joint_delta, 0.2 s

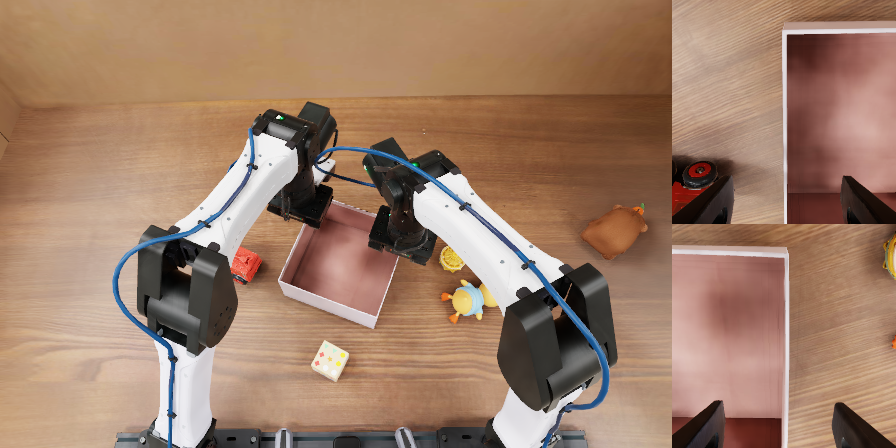R joints 27 108 88 -70 0 47, 317 -91 120, -1 1 -100, -36 -93 0, 52. L joints -24 126 112 -78 -1 -2, 384 78 117, -2 0 -100, -37 -93 0, 53. Camera 29 6 850, 43 1 -91, -1 -100 -2

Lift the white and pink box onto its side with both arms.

R491540442546459490499 L501541463514501500499
